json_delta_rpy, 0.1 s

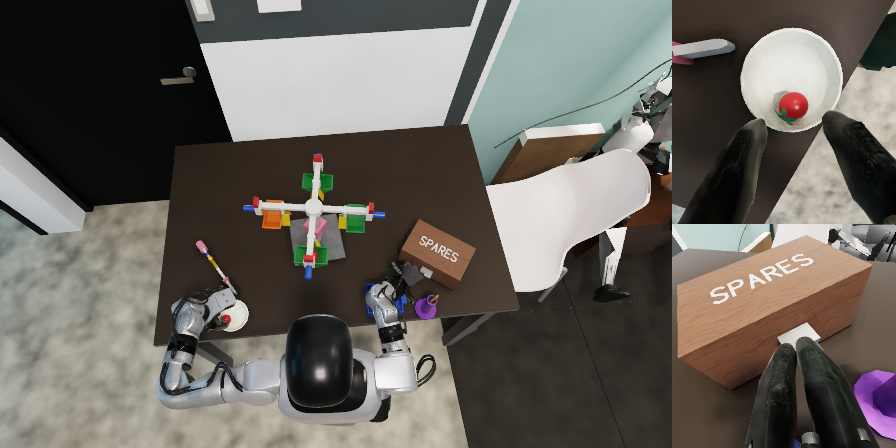R 295 -268 82, 49 -76 -43, -84 -54 -1, 0. L 195 298 69, 13 -21 -97, -85 -53 0, 40. Camera -102 -7 1198, 45 -2 -89, -4 -100 1

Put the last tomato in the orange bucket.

{"left": {"position": {"x": 0.9, "y": -1.2, "z": -7.4}, "grip": 0.52}}
